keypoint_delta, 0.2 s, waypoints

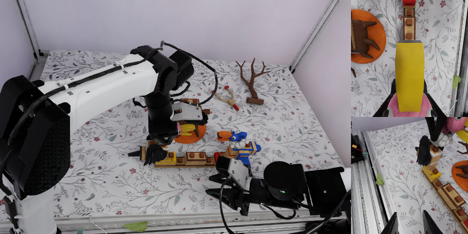R 181 565 253, -77 56 30, 36 -1 93, 35. L 58 538 375, 25 97 1, 8 -1 -100, 42. Camera 699, 12 77 63, 99 -15 0

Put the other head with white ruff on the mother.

R500500500498500496501500504 L501505500499500513501500489
